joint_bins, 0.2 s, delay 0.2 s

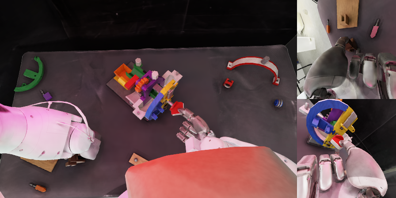R joints 35 -49 19 122 46 -54 31, 398 -38 129, 75 66 -1, 2 0 100, 10, tips -42 -85 195, -41 -102 194, -25 -78 96, -5 -81 91, 14 -87 81. L joints 124 -27 -87 112 -128 -3 10, 277 330 42, 4 65 -76, 20 -75 -63, 48, tips -51 67 198, -51 126 199, -27 76 99, -5 79 94, 13 84 84. Camera 175 75 803, 37 -1 -93, -3 -100 0

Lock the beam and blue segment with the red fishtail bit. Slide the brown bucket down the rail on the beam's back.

128 129 128 127 128 127 128 0 128 128 128 128 128 128 128 128 128 128 128 128 128 128 128 128 128 128 128 128 128 128 99 128 128 128 128 128 128 128 128 128 128 128 128 128 128 128
